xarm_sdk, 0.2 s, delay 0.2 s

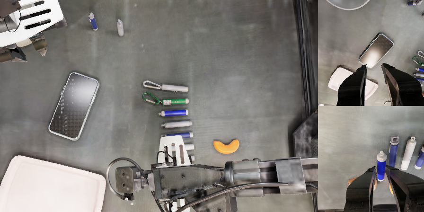R -41 -104 37, 1 -28 -96, 100 7 -1, 12. L 167 183 202, 0 2 -100, 37 -93 -2, 25. Camera -3 1 701, 16 -7 -98, 0 -100 7
right.set_servo_cartesian([-40.8, -104.3, 37.2, -179.3, 16.2, 94.0])
right.set_gripper_position(161)
left.set_servo_cartesian([167.2, 182.7, 201.8, -179.1, -0.6, 21.8])
left.set_gripper_position(326)

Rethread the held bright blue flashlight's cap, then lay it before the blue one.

right.set_servo_cartesian([-45.3, -105.8, 20.3, -180.3, 20.0, 94.5])
right.set_gripper_position(0)
left.set_servo_cartesian([167.3, 182.6, 201.8, -179.1, -0.6, 21.7])
left.set_gripper_position(344)
